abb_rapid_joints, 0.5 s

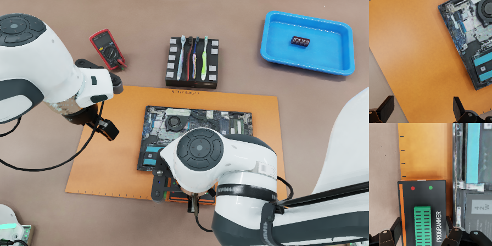R joints 72 22 4 -132 -5 154 -5, 114 -16 22, 0 0 -100, 100 -6 0, 67. L joints -67 -14 19 -160 10 147 -29, 248 245 122, 1 0 -100, -48 -88 0, 87. Camera -8 8 709, 43 1 -90, 2 -100 0
T_ROB_R: MoveAbsJ [72.1,22.5,4.3,-131.8,-4.7,154.4,-5.3], vmax, fine, tool0;
T_ROB_R: g_MoveTo 66.9;
T_ROB_L: MoveAbsJ [-67.4,-13.5,18.5,-160.0,10.3,147.1,-29.0], vmax, fine, tool0;
T_ROB_L: g_MoveTo 87.4;

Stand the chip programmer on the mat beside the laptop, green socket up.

T_ROB_R: MoveAbsJ [72.0,21.9,4.4,-132.3,-4.5,154.3,-5.4], vmax, fine, tool0;
T_ROB_R: g_MoveTo 31.3;
T_ROB_L: MoveAbsJ [-67.4,-13.5,18.5,-160.0,10.3,147.1,-29.2], vmax, fine, tool0;
T_ROB_L: g_MoveTo 88.0;
